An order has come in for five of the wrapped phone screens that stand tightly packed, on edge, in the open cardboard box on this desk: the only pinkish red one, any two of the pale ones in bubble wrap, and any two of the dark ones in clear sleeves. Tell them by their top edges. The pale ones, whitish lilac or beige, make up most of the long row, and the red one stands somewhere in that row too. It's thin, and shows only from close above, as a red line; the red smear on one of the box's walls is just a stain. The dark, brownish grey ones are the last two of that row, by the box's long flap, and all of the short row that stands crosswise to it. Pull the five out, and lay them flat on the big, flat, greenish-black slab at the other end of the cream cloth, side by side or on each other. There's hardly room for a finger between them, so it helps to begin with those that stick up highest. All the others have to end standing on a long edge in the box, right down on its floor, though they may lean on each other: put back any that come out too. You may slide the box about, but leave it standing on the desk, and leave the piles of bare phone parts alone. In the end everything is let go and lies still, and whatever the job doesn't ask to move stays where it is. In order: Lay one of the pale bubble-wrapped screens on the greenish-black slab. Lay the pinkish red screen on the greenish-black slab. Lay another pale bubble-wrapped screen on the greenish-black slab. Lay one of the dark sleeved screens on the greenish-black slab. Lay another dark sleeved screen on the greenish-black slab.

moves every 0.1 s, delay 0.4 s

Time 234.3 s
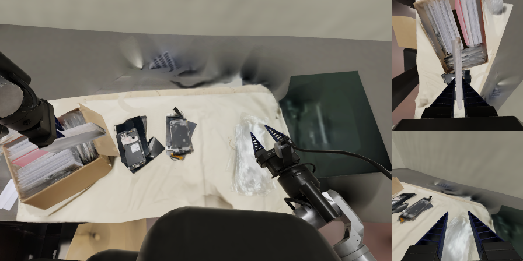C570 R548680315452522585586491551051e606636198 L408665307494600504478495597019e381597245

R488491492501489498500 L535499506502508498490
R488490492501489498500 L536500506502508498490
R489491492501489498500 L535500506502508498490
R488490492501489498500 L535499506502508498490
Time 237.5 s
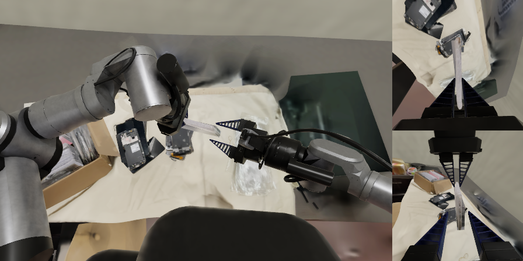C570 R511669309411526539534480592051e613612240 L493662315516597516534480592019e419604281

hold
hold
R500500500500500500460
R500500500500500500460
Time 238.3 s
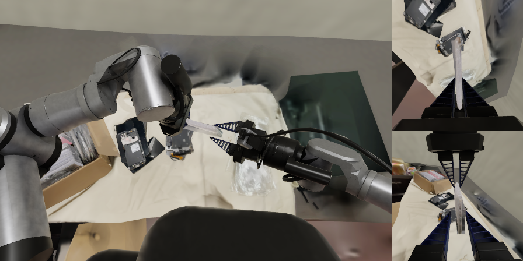C570 R511669309412526539534480592024e613612241 L493662314516598516534480592019e420603281

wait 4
R509497496 L491494501500500500514
R519494493 L481488502500499500506
R530497494502501498490 L469493502499496502500
R531498493503502496490 L467501498498495502500
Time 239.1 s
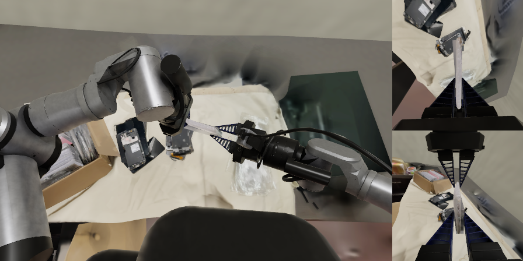C570 R511669309411526538534480592023e614611239 L493661314516597516534480592019e418602280

R533502496504503494490 L465507496498493502500
R532504499505504493490 L465509495498492502500
R533506501505505491490 L466511494497493502500
R533506501505505491490 L466510494497493502500
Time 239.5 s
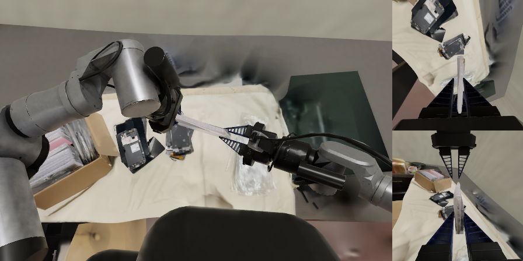C570 R520667306413527540535477591023e617607235 L483659315514598516530481593025e413601278

R533506502506505491490 L466510494498492502500
R533508502506505491490 L466510494498492502500
R533507502506505490490 L466511494498493502500
R533507502505506490490 L466511494497493502500
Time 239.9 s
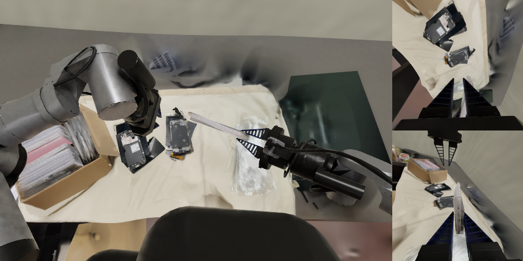C570 R534669306419534548537466587023e621602227 L469662314510599514520484597025e404600272

R533507502505506491490 L466511494497492502500
R534507501506505491490 L465510495498492502500
R534507502506505491490 L465510494498492502500
R535507502506505490490 L466510494497492503500
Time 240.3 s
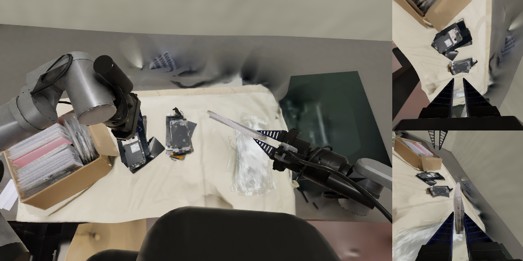C570 R547671308428540557538454580023e622600219 L455666312505599512510487599025e396599266

R535507503506506490490 L466510494497492503500
R534507502505506491490 L465511494497492502500
R534507502505506491490 L465511494497492502500
R535508502506505490490 L465510494498492502500
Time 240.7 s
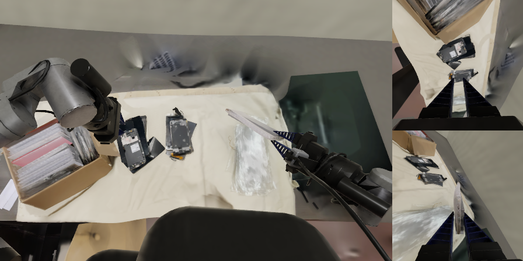C570 R560674308438544565536442573023e623600212 L441670311501599510499490599025e390597259

R535508502506505490490 L465510494498492502500
R536508502506506491490 L464510494497492502500
R535507502506506491490 L465510494497492502500e494501488
R536507502506506490490 L464511494497492503500e494502489
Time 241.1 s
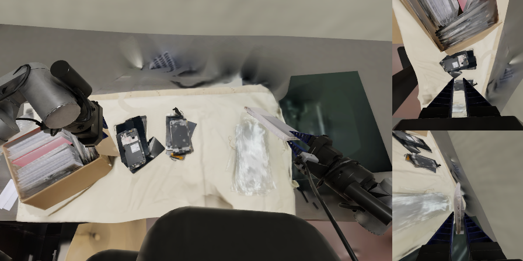C570 R575677309450546574532430564023e622603203 L426674309497600507487492599025e385594253

R535507502506505490490 L464511494498492503500
R536507502505506491490 L464510494498492502500
R535507502505506491490 L464510493497492502500
R535507502506505490490 L464511493497492502500
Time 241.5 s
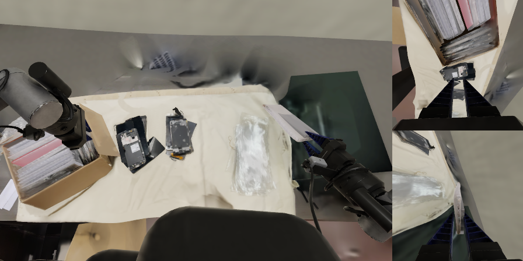C570 R587679310461545580527422557023e620608197 L414677307494600504478495597025e383593249

R535507501506505490490 L465511493497492502500
R536507501506506491490 L464511493497491503500
R535507501505506491490 L464510493497491503500
R535508501505505491490 L464510493498492502500
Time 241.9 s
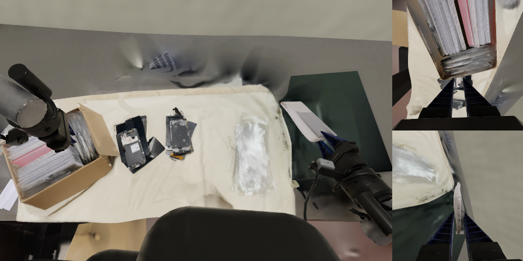C570 R602681311474542587519414547023e616616191 L398681306491600500466497594025e381593246

R534508502505503492490 L465511493498492502500
R534511500504503492490 L464511493497493502500
R521506500502502495490 L479508495498496501500
R518507499501501497490 L482508494498496501500
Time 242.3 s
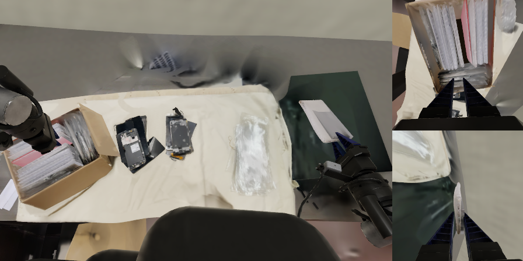C570 R614684311484538591511409540023e612623189 L386684305488599497457498590025e381593245

R519507500502500496490 L480509495499497501500
R522510499501501496490 L478510494499497501500
R513506499 L488506495
R510505499500501498490 L491506496
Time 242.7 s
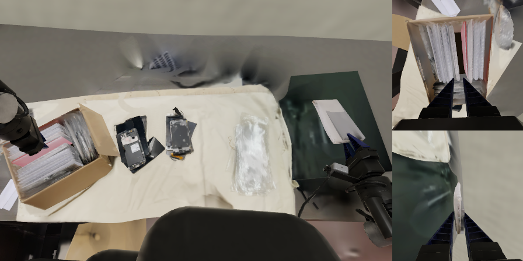C570 R623686312489535593505407536023e610628190 L376687304487599494451498587025e381595245

R509506499 L490506497e500509500
R510505499500500498490 L489506496e500509499
R508505499 L492505496
R507505499500499498490 L492504497
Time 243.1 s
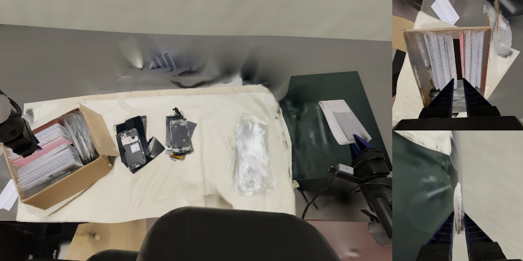C570 R629689311491535593502406535023e609630192 L370689303486599494449498586025e381597245

R506505499 L493504497
R507505498 L493504498
R506505498 L493505497
R504504499 L495503498
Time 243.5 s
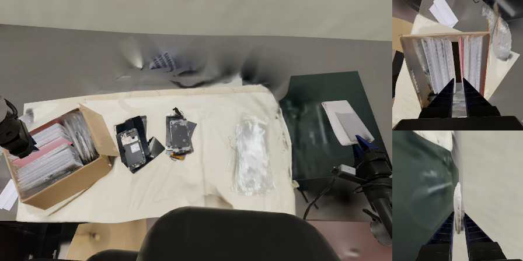C570 R633691311491534594500406534023e609631194 L366691302486599493449498586025e381599245

R502502499 L498502497
L500502498
L500501498
L500501498
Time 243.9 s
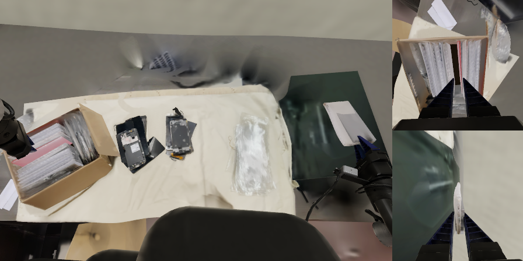C570 R634692311491534594500406534023e609632195 L364692302486599493449498586025e381599245

L500501498
L500501498
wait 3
R501503500 L500505499
R502504500 L500509499
R502504501 L500510500
R502504501 L499508500
R503505501 L499508500
R503506501 L499508500
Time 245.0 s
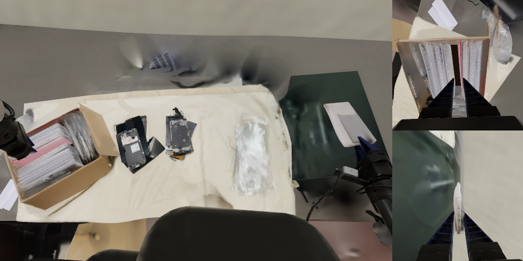C570 R635693311491535593499406535023e609632195 L364694301486599493449499586025e381600245

R503506502 L499508500
R502504501 L499506501
R501502501 L499504500
hold
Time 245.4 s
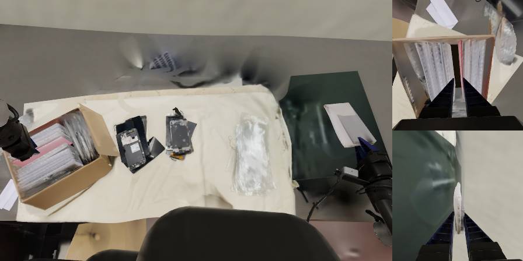C570 R637695311491535593499406535023e608633197 L364697301486599493449499586025e382602246

hold
hold
hold
hold
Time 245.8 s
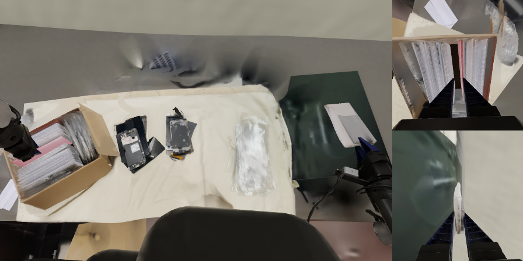C570 R637695311491534594499406534023e608634199 L364699302486599493449499586024e382603246

R499504501496500499540 L500502500
R499507502492500498540 L500503500
R499503501494500499540 L500503499
R498502503495499499540 L500504499
R499505503492500499529 L500505499
R499504505491499499515 L501505499
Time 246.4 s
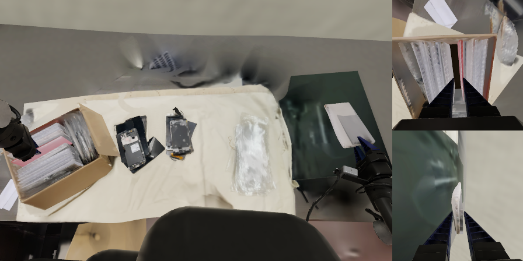C570 R637697311492540591498408540050e609632199 L364699302486599493449498586024e382603246

R498501503495499500500 L501505498
R499499502 L501505498
L501505498
L501505498
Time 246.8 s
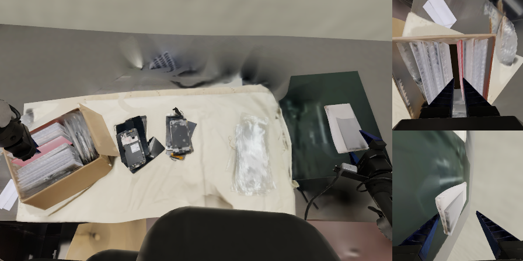C570 R637700312492549587498413549093e613627200 L364699302486599494449498586023e383604246

R500498501 L501505498
R500498501 L501505498
L501505498
L501505497
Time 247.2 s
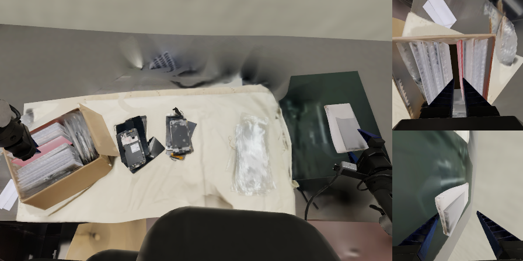C570 R637700312492551586497414551093e614625202 L364699302486599494448498586023e383604246

L502505497
L502505497
L501505498
L501505498
L502505497
L502505497
L502505497
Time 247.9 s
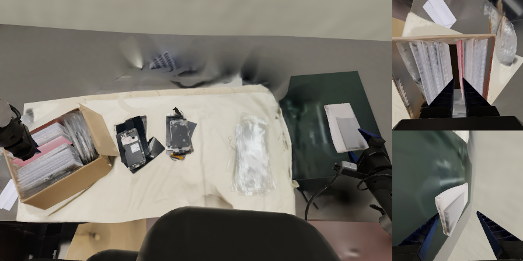C570 R637699313492550586498414550093e614625202 L364699302486599494449498586023e383604246

R502500487 L500500499
R503500475 L500496500
R497494469 L500496500
R491485470 L499498501
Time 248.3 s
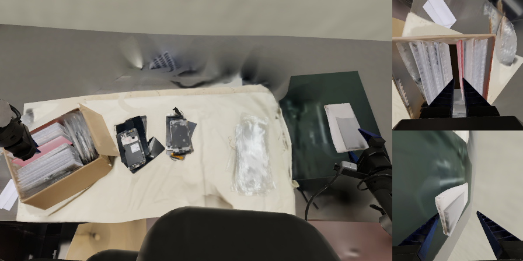C570 R637699313492550586498414550093e614625200 L364699302486599494448498586023e383604246

R492487479 L500498502
R487483490 L500498502
R482476497 L500499502
R481474499 L500499502
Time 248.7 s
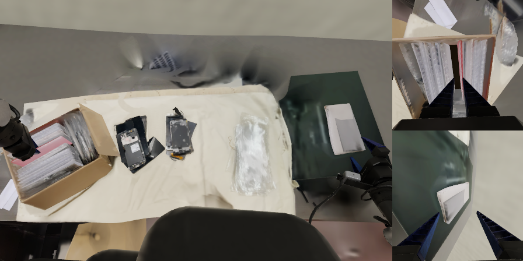C570 R636696301492550586498414550093e614621191 L364698302486599493449499586023e383604247

R487484498
R489487499
R490488499
R490488499
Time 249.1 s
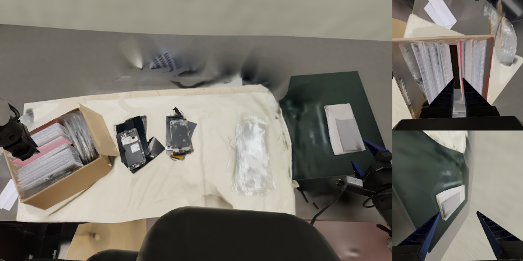C570 R630688299493550586498414550093e615615185 L363698302486599493449499586023e383604247

R493491498
R494492499
R495493500
R495494499
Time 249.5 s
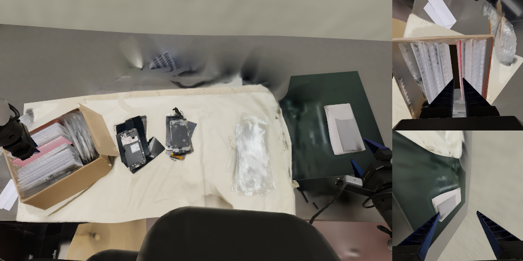C570 R626683299492550586498414550093e615611183 L364698302486599493449499586023e383604247

R496495499
R496495499
R497496500
R498499500
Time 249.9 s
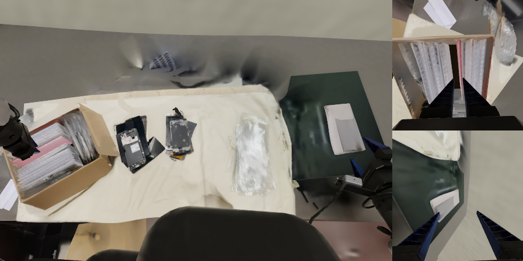C570 R624679299492550586498414550093e615608182 L364698303486599493449499586023e383604247

hold
hold
hold
L499500501
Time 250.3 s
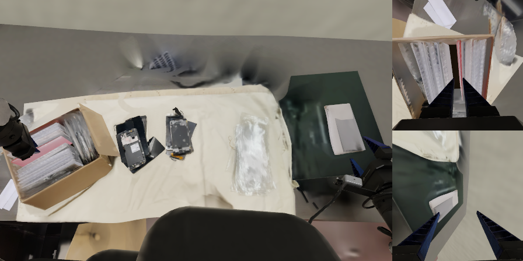C570 R623678299492550586498414550093e616607181 L364698303486599493449499586023e383604247

L499500502
L498501501
L498503501
L498504501
L499503502
L499503501
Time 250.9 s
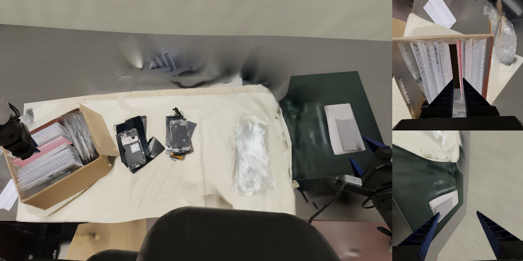C570 R623678299492550586498414550093e616607181 L364698303486599493449499586023e383604247

L500503500
L500503499
L500503498
L500502499
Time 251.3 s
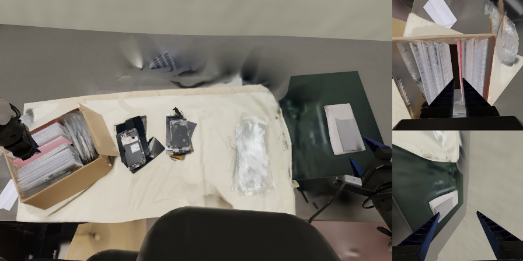C570 R623678299492550586498414550093e616607181 L364699302486599492449500586022e383605247

hold
hold
hold
L499500499499499500478
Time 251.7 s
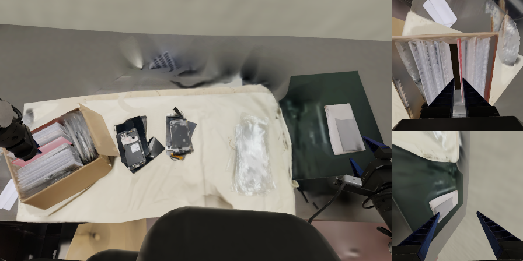C570 R623678299492550586498414550093e616607181 L364700302486599493449499586023e383605247

L499500499499499500478
L500500500500500500490
L500500500500500500494
L499500499500500500494
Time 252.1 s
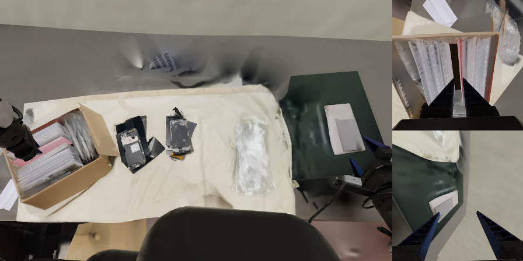C570 R623678299492550586498414550093e616607181 L364700302486599492448499586011e383605247

L499500499500500500494
L500491500
L500482500
L499467501
